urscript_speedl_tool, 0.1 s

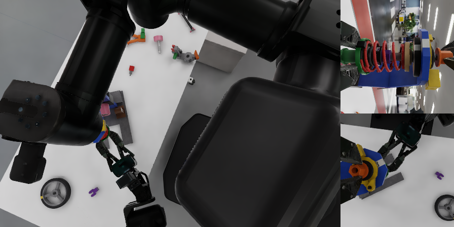R -251 606 67, 0 100 0, -97 0 22, 23. L -246 768 62, -60 2 80, 80 0 60, 26. Camera 958, 0 98 18, 100 0 0

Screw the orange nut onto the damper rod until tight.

speedl(in_tool([0.000, 0.000, 0.000, 0.00, 0.00, 0.00]), a=5) # right
rq_move(203) # right
speedl(in_tool([0.000, 0.000, 0.000, 0.00, 0.00, 0.00]), a=5) # left
rq_move(255) # left
